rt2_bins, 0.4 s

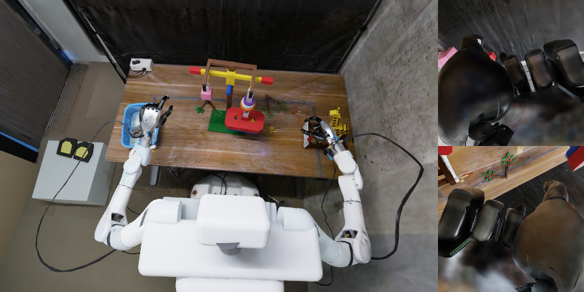R 489 -378 219, 35 79 -51, -91 42 4, 47, tips -32 -133 241, -29 -190 242, -7 -144 142, 13 -145 137, 32 -150 128. L 503 295 362, 87 -43 -25, 36 20 91, 37, tips -35 145 233, -35 191 233, -12 152 144, 5 158 133, 24 163 123. Camera -47 28 1254, 36 2 -93, 6 -100 0

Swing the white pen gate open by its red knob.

0 123 105 101 106 135 118 120 128 128 128 128 128 128 128 128 128 128 128 128 128 128 128 127 159 126 105 142 124 149 128 128 128 128 128 128 128 128 128 128 128 128 128 128 128
